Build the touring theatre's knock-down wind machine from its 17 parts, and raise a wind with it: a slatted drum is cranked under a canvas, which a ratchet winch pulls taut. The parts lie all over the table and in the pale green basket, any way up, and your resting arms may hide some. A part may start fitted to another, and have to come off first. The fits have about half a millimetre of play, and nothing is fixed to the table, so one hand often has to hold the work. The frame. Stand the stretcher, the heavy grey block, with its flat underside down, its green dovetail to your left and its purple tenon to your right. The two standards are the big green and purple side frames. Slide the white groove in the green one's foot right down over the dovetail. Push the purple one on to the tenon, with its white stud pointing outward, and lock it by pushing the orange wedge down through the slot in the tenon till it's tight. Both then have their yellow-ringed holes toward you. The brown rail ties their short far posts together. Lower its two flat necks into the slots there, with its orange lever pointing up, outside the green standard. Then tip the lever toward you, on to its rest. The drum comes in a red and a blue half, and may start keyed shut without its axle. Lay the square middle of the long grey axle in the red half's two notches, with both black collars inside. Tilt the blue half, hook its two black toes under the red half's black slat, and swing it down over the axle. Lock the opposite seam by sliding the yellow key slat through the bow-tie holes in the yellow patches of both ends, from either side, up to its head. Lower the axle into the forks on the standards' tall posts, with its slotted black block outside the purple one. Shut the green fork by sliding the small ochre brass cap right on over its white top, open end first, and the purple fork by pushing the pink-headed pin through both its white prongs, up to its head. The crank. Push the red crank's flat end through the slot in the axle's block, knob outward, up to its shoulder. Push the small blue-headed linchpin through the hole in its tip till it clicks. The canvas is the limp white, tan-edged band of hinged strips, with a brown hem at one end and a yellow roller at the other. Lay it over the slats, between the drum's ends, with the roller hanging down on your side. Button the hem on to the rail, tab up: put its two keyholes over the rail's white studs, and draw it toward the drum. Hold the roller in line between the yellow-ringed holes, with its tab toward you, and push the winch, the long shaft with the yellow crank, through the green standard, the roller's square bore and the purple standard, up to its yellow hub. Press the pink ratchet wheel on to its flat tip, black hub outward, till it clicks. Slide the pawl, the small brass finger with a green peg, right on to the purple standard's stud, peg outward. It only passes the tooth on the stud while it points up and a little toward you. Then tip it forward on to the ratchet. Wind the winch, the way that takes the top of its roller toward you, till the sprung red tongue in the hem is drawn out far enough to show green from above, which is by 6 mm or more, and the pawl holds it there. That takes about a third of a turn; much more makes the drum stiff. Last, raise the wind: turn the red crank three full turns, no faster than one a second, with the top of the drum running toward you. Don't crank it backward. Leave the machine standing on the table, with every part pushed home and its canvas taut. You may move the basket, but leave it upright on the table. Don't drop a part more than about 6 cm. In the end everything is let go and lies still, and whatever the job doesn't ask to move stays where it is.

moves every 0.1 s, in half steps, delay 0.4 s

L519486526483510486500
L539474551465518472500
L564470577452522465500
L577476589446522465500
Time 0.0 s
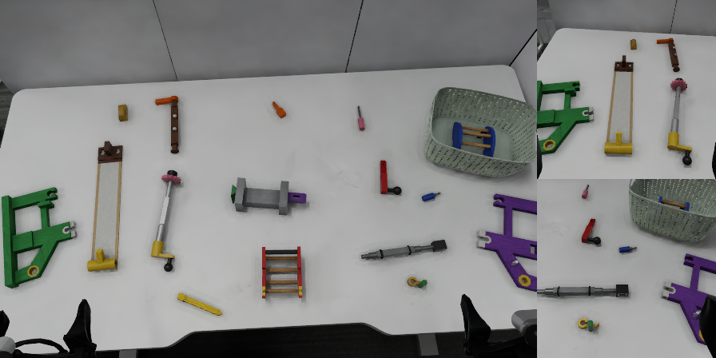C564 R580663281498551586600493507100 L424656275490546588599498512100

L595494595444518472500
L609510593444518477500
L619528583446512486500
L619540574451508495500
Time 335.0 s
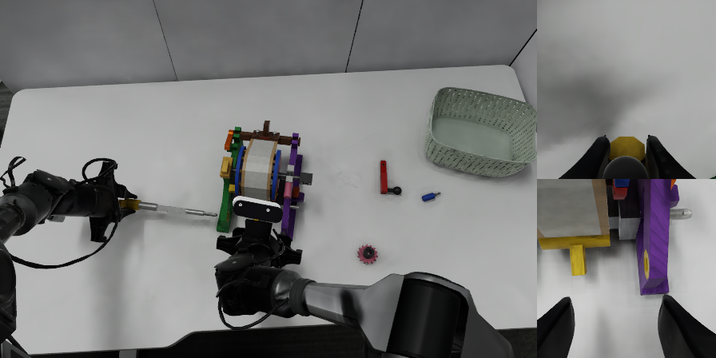C564 R496705317515579560598496480050 L431709334531590531513463592020

R488478505507500505500
R491482505
R496486501
R497490500
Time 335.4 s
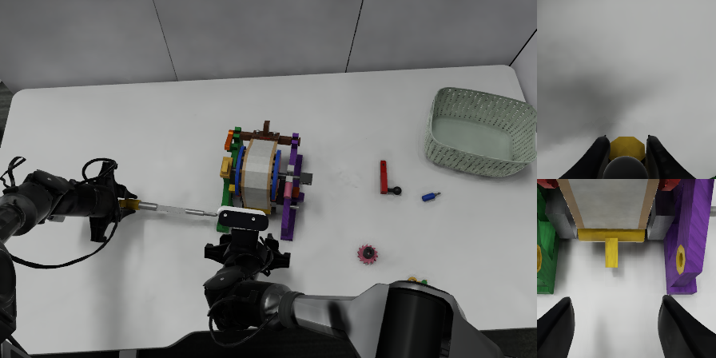C564 R492704317512576564599498485050 L431709334531590531513463592020

R499494498
R499494498
R500496500
hold
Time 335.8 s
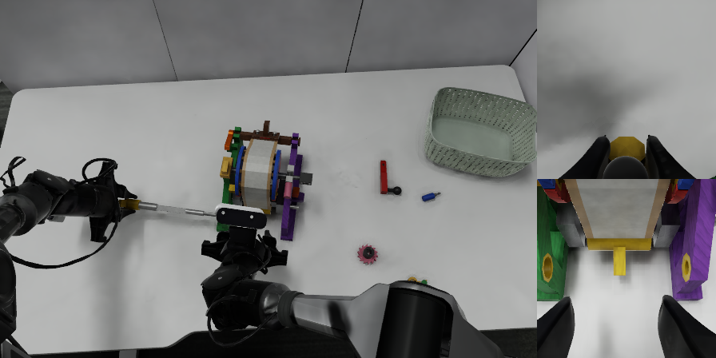C564 R491703318511575566599499484050 L431709334531590531513463592020

hold
hold
hold
hold
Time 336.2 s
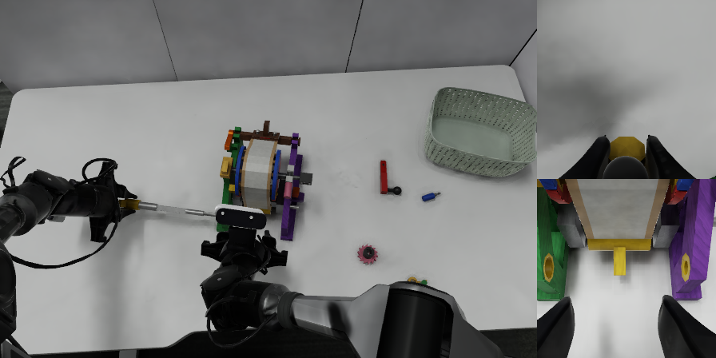C564 R491702318511574566599500484050 L431709334531590531513463592020

R504514520493500501472
R507524536487500500472
R506524537487498500486
R506534532487498500500
R502540524490498501500
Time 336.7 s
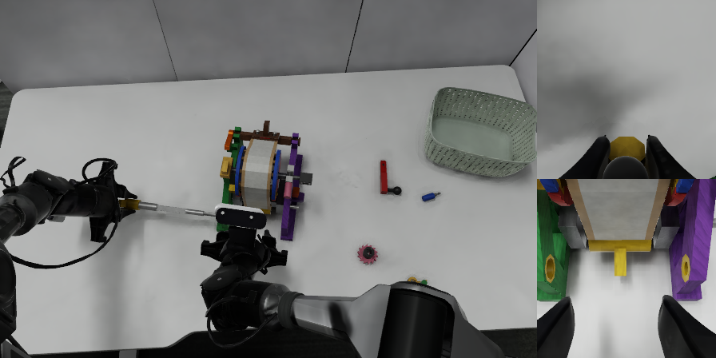C564 R491702318511574566599500484043 L431709334531590531513463592020

R500540521490498501500
R500536518493498501500
R502532514
R500530513
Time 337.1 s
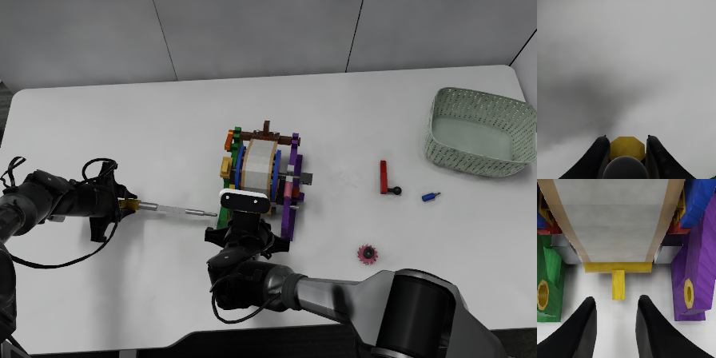C564 R492704324510577563599500484023 L431709334531590531513463592020

R501528510
R502528511
R500528513
R499524511
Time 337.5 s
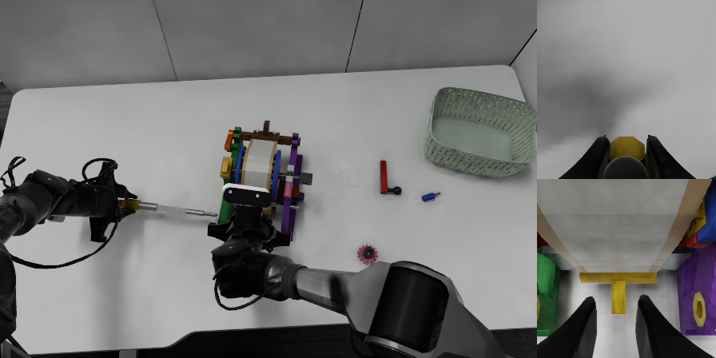C564 R493708326509579561599501484023 L431709334531590531513463592020

R499518508
R500514506
R498512504
R498512504
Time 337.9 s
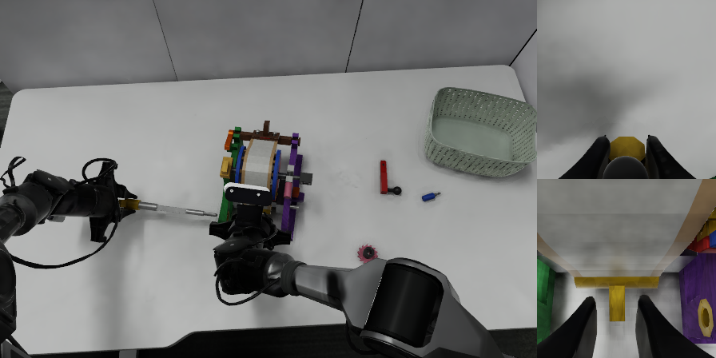C564 R493710328509579560599500484023 L431709334531590531513463592020

R498512504
R500510503
R500506503500500500478
R500502500500500500478
R500502500500500500492
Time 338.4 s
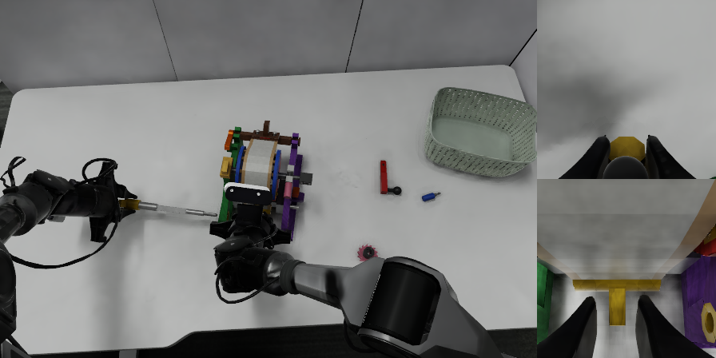C564 R493711328509579560599500485023 L431709334531590531513463592020

R500502500500500500492
R500500500500500500492
hold
hold
